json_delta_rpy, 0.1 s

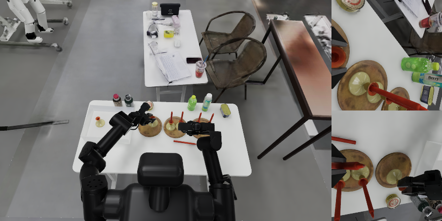R 488 -129 218, 37 48 -79, 91 0 42, 11. L 613 77 129, 47 -61 -64, -79 -61 0, 33. Camera -109 -12 1338, 55 0 -84, 3 -100 2

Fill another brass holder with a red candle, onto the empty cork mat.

{"right": {"position": {"x": 16.6, "y": 21.4, "z": 3.6}, "rotation": {"roll": 4.0, "pitch": 1.9, "yaw": -4.0}, "grip": 0.00}, "left": {"position": {"x": 0.5, "y": -0.8, "z": -10.5}, "rotation": {"roll": 0.1, "pitch": 0.3, "yaw": -2.4}, "grip": 0.19}}
